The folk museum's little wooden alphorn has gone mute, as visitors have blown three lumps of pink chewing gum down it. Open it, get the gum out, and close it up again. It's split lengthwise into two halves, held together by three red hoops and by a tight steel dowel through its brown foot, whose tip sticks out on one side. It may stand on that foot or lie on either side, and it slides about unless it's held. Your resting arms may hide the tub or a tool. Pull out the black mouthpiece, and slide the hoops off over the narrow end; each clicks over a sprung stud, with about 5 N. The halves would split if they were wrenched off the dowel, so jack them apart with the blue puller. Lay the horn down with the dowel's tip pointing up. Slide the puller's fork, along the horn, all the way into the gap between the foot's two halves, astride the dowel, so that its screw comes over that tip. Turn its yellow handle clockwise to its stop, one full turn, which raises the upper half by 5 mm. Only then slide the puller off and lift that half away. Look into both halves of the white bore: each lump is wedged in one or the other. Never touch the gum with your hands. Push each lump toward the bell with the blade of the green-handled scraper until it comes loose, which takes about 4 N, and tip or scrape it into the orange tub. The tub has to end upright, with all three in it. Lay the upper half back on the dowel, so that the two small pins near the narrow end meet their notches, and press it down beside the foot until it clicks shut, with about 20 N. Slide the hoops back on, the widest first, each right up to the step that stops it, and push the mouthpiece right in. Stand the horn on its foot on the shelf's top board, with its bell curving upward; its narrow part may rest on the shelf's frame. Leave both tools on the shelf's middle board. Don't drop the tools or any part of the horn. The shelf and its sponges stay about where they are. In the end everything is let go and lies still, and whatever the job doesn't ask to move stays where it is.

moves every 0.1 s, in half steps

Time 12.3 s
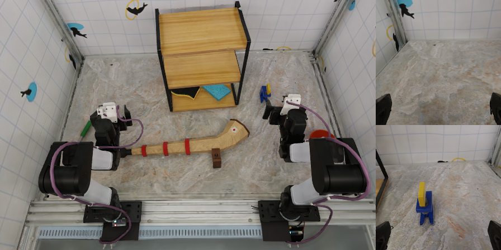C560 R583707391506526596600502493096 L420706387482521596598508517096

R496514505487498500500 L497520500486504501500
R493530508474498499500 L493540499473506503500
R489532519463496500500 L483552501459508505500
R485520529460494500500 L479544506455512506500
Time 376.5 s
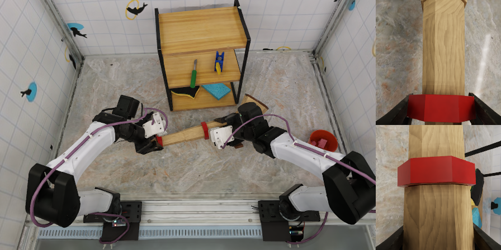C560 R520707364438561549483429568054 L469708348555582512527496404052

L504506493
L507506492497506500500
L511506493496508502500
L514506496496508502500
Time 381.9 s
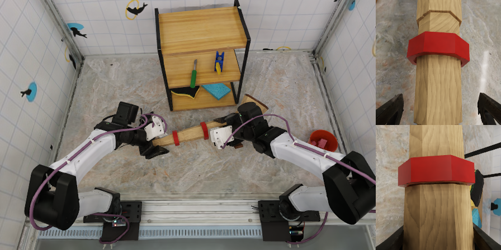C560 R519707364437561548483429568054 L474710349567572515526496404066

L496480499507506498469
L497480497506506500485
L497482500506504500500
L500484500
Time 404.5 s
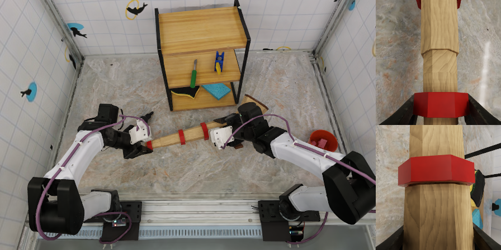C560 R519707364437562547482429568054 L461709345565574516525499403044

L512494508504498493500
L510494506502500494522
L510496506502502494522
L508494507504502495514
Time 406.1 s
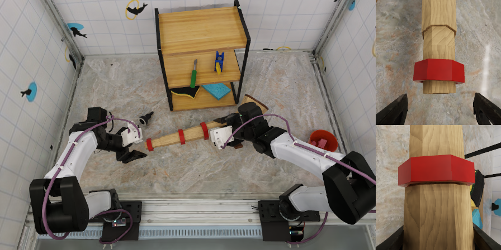C560 R519707364437561548483429568054 L455709344568571517525499403064

L480486502
L486488501
L493490496
L497490495497504500470
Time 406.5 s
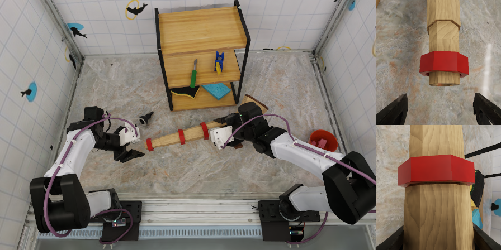C560 R519707364437561548483429568054 L453709345568572518525500403057

L497490495497502500470
L497490497497502500484
L497490497
L497492497
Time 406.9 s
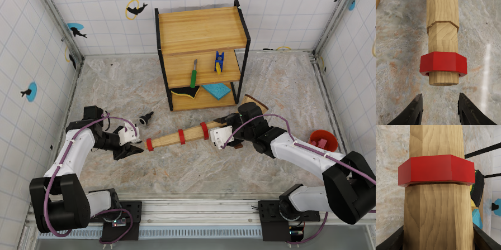C560 R519707364437561548483429568054 L453708345568572517524500403035

L498496496
L500500497
hold
hold
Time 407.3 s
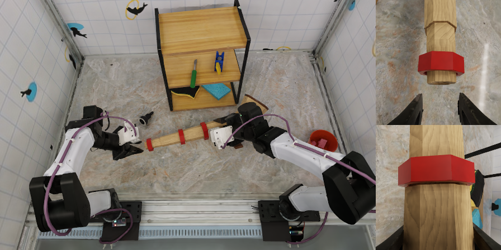C560 R519707364437561548483429568054 L453708344568572516524499403035

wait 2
L503500503
L507498504500498500500
L512498505
L513498506
R497498500 L519496511504498498500
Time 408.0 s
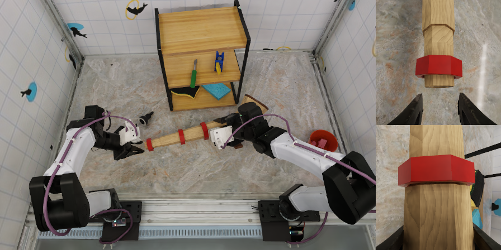C560 R519707364437561548483429568054 L454708344568572514523497403035

R494496498502498501490 L521494515505498497500
R490494497500496503490 L526494519508496497500
R487492494500494506490 L531492522508496494500
R485490493500492506490 L534492521508496494500
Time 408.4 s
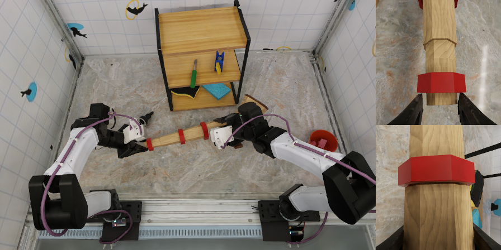C560 R519707364437561548483429568054 L458707346569571515522498403035

R482490490500490506490 L536492520508496494500
R479490487499490507490 L535492517508498494500
R476488488499488507490 L537494516508498494500
R473486485501488508490 L537494516509498492500
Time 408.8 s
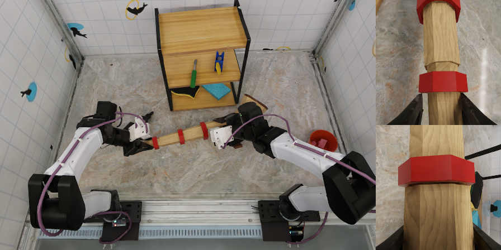C560 R519706364436560547483429568054 L463706347571569514521498402035

R472486484501486508490 L538494514509498492500
R472486484501486508490 L534498513509498492500
R469484481499484510490 L535496509509502492500
R467484480499482510490 L531494503509504492500
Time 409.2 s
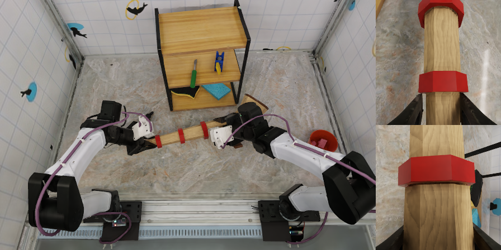C560 R519706364437561549483429568054 L465707348569571516524498403035

R466484479498482511490 L530490502509506489500
R464482480500482513490 L528490501510508488500
R464480480500482513490 L527488502512508486500
R470486482499484510490 L524492500509506489500
R478488486499488507490 L518496497507504492500
R478488486499488507490 L518496497507504492500
R482492490500490506490 L515496495504504495500
R487494491499492504490 L512500495503502497500
R492496493500496503490 L508500494503502500500
R494498495 L507502492
R497500497500498500490 L504502493502500501500
R501502498500500500490 L502502494
L504502495
L504502495
L504502495
L504502495
L504502495
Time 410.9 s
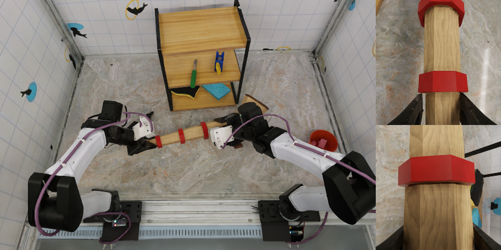C560 R519707364437561548483429568054 L465707348568571516524498403035

L504502495
L502502494
L501502496
L500502500
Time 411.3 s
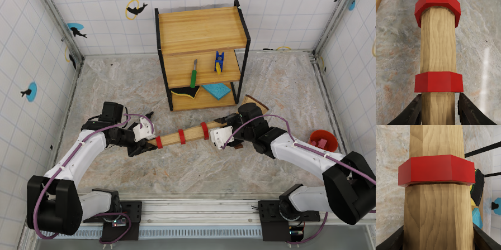C560 R519707364437561548483429568054 L465707347568572516524499403035

hold
hold
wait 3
L496496499499500502535
L491492492499502502535
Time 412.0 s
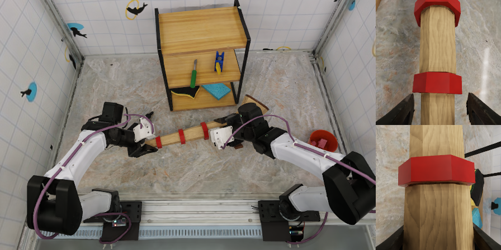C560 R519707364437561549483429568054 L465707347568571516524499403060

L477482483496502502517
L466470479493502502500
L453446497499496502500
L450426518507490501500
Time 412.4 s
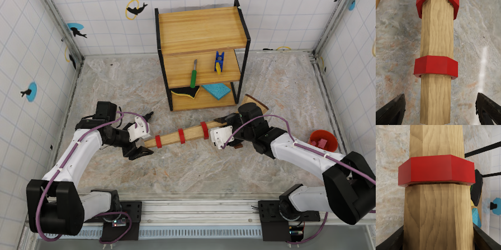C560 R519707364437560549484428568054 L460704346567573517527497404069

L449426538507480504500
L451438548503470505500
L464460535499476504500
L464482548498470509500
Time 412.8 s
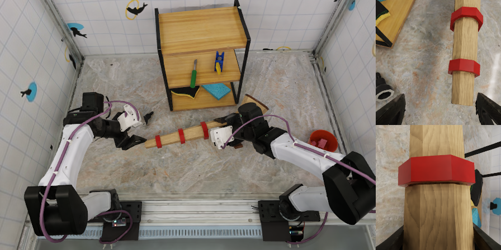C560 R519707364437560549484428568054 L455695353565571527537501407069

L457498566498464511500
L455502574502462513500
L450512592507458514500
L448520600511454515500
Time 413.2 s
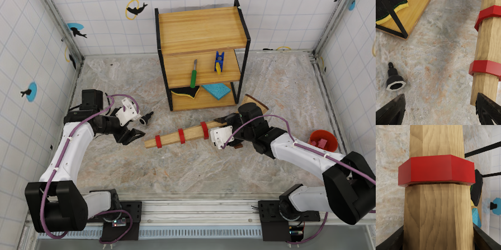C560 R519707364437560549484428568054 L452697360558573536550502414069

L448528598511456515500
L447548592508454515500
L448562585505454515500
L454554572505460515500
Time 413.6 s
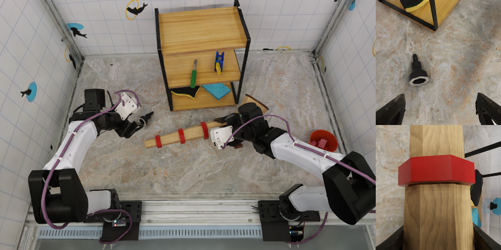C560 R519707364437560549484428568054 L447704370548575546566505425069

L458552564504464514500
L463546555505468512500
L465550549502470513500
L468546544502472513500
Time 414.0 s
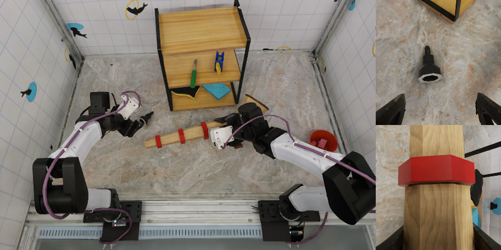C560 R519707364437561549484428568054 L444712375540576551574506433069

L472536536502476513500
L474530530504480511500
L476528525501484511500
L477528520499486510500
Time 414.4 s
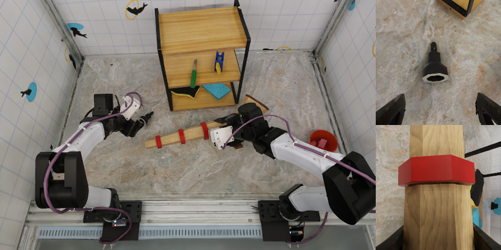C560 R519707364437561548483429568054 L443716377535577553578507438069

L479528519499488510500
L479528516499488510500
L480528517498488509500
L480522517499490510500
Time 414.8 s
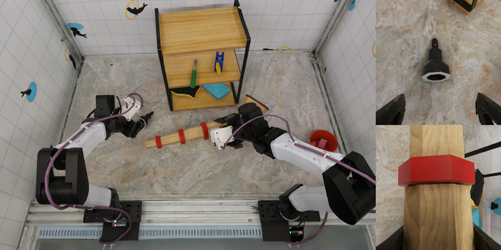C560 R519707364437561548483429568054 L443718378534578552579507439069

L480516517501492508500
L480512514501492508500
L481510513501492508500
L481512513501492508500
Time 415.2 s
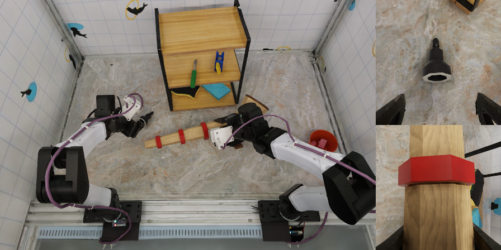C560 R519707364437561548483429568054 L443719378533578553579507440069

L481512513501492508500
L484510510501494508500
L488504508500496506500
L493500505
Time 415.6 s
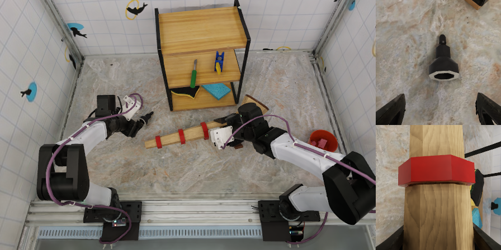C560 R519707364437561548483429568054 L441720379529579553581509442069

L497500503
hold
hold
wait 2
L508506509496498499500
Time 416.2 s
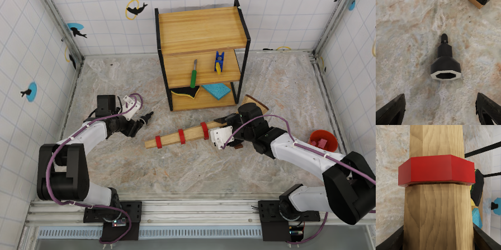C560 R519707364437561548483429568054 L441721379528580553581510442069

L514516517493496499500
L525528529489494498500
L530530542489496498500
L526528546491496498500
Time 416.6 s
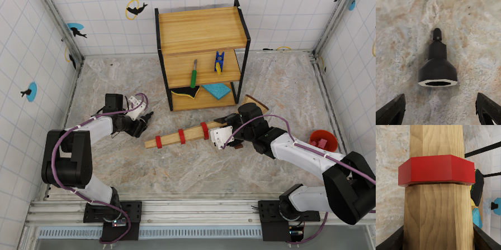C560 R519707364437561548483429568054 L444728381528584546582504442069

L522530542491496498500
L517520533496496499500
L515512529497498500500
L510498522500498500482
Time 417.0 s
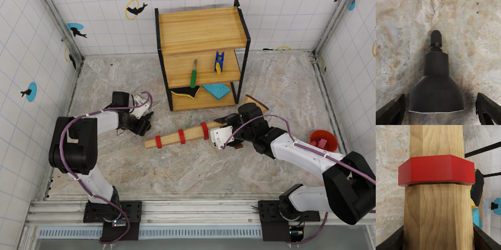C560 R519707364437561548483429568054 L446734384528587541582501443069

L506490521503500500482
L504488517503500500491
L504488514
L505488512
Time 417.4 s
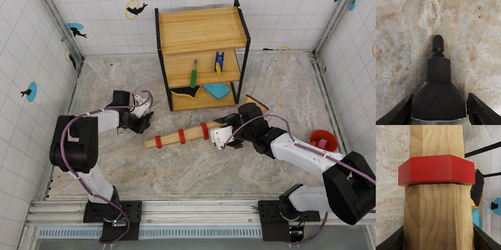C560 R519707364437561548483429568054 L447734385528587541583501444052

L504490511
L505494507501500498482
L502498501500500500482
L501502498500500500491
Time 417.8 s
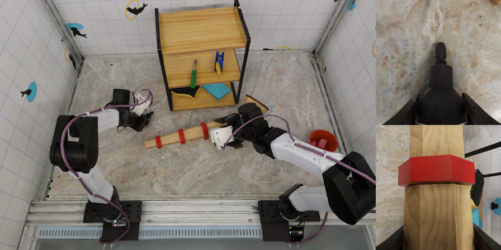C560 R519707364437561548483429568054 L447733387528586543583501444040

L501502498500500500494
L501500498500500500494
L501500498500500500494
L501490490497502500504
L499478483494502500500
L496458462494516498500
L491440443497528495500
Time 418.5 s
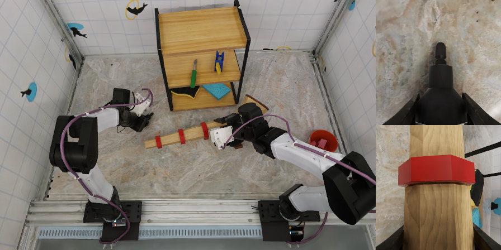C560 R519707364437561548483429568054 L447732385528587540582500442040

L483430425505538491500
L477430417510544488500
L482452416508542488500
L492472398500546487500
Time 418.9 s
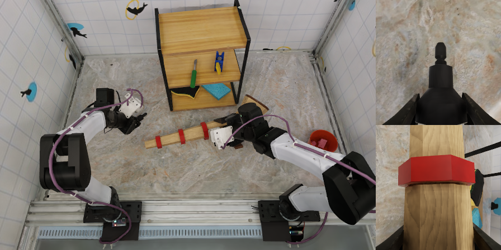C560 R519707364437561548483429568054 L441721378535584541573503431040

L500478389500548484500
L502478393502544486500
L503472392506544484500
L504470390507544482500
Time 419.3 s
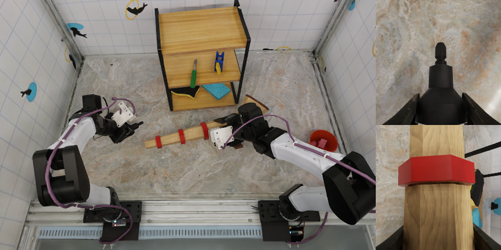C560 R519707364437561548483429568054 L437717367543582536561503421040

L510478408504536483500
L517478401506536481500
L522476400504536480500
L520478409504528480500
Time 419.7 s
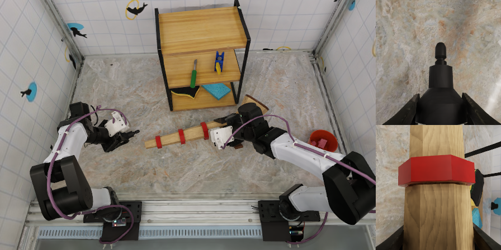C560 R519707364437561548483429568054 L435714357550580533550505414040

L528476416504526480500
L534480421504524480500
L534480424503520479500
L533482431501518480500
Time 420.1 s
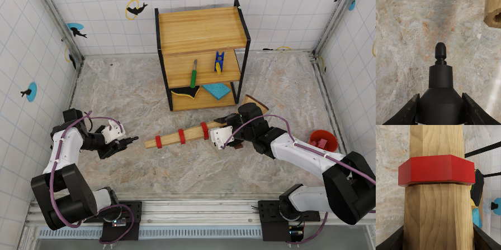C560 R519707364437561548483429568054 L435712350554578531543506410040

L532484438501516480500
L531484445500512482500
L531484448500510482500
L532482451503508481500
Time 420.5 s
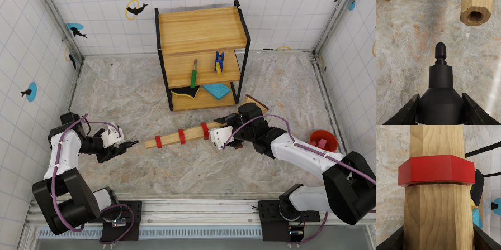C560 R519707364437561548483429568054 L436711346556577530538507408040

L530484452503508481500
L529486454500506482500
L530488459500506482500
L528490464497504482500
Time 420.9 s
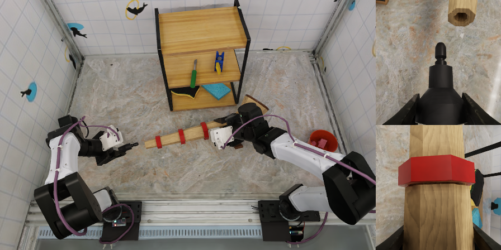C560 R519707364437561548483429568054 L436710343557576530536509407040

L527490468497502482500
L528490471499502483500
L526490472499502483500
L526490472499502483500
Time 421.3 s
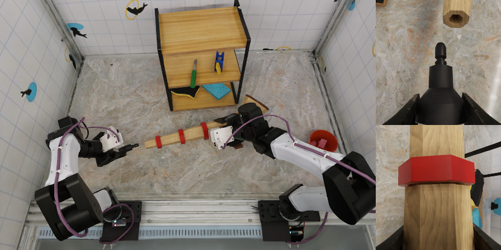C560 R519707364437561548483429568054 L437710342559575530536509407040

L524492475497502485500
L517494483498500487500
L511496491498500493500
L505498497
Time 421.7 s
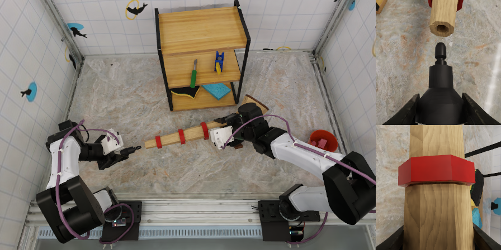C560 R519707364437561548483429568054 L439709339563572529536506407040

hold
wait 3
L502502504497504500500
L505502507496506499500
L508500512494510498500
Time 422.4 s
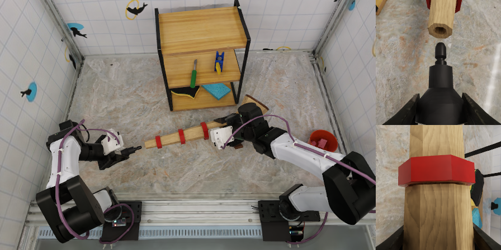C560 R519707364437561548483429568054 L440709339564572527535504406040

L510500516491512498500
L507496522496512499500
L506490526497512500500
L508490525499512502500
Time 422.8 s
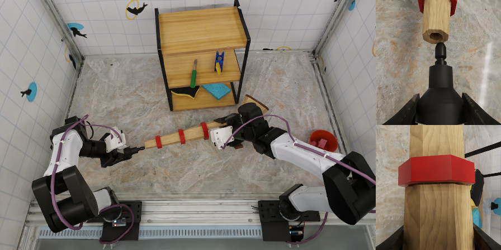C560 R519707364437561548483429568054 L442710340567571519528499404040

L508492525499512502500
L507494522499510502500
L510494522498510499500
L511494520498512499500
